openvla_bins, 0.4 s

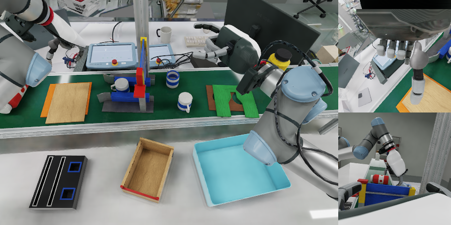R 94 -229 608, -98 -16 -13, 9 -90 43, 106, tips -28 55 215, -30 184 214, -33 93 138, -54 91 136, -77 93 132. L -388 -199 729, -42 69 59, 46 -40 79, 106, tips 5 64 206, 4 192 204, 21 107 130, 41 110 127, 63 116 119. Camera 825, 5 -56 -83

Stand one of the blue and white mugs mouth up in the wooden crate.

128 128 128 128 128 128 255 128 128 128 128 128 128 128 128 128 128 128 128 128 128 128 220 158 141 157 165 99 255 128 128 128 128 128 128 128 128 128 128 128 128 128 128 128
